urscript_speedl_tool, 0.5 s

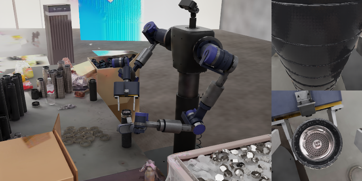R -57 721 1650, 0 79 -61, -100 0 1, 83. L -55 832 1645, -24 37 90, 97 -2 26, 88. Camera 974, 0 34 94, 100 0 0

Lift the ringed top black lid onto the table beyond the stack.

speedl(in_tool([0.000, -0.001, 0.002, -0.01, 0.00, -0.01]), a=5) # right
rq_move(34) # right
speedl(in_tool([0.000, 0.000, 0.000, 0.00, 0.00, 0.00]), a=5) # left
rq_move(23) # left
